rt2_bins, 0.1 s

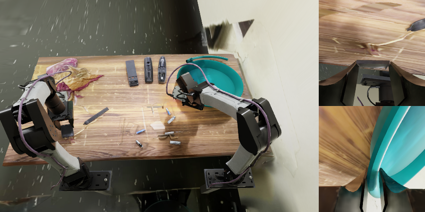R 339 -217 81, 43 -22 -87, 81 -34 48, 17. L 233 421 68, -6 2 -100, 23 -97 -3, 51. Camera -124 14 876, 49 -3 -87, -2 -100 2

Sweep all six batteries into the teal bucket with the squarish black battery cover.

0 128 129 133 128 125 128 254 128 127 129 129 126 129 224
